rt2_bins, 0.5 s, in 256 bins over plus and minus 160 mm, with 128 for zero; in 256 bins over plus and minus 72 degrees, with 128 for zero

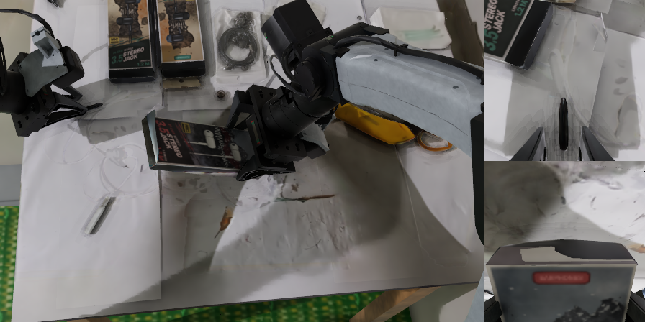R 301 -42 56, -13 55 -82, -98 -20 2, 70. L 396 201 30, 25 -65 -71, -93 -38 2, 25. Camera 5 -2 713, 39 -6 -92, -3 -100 5

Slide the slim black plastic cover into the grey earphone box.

0 128 128 128 128 128 128 84 128 128 121 128 128 128 190
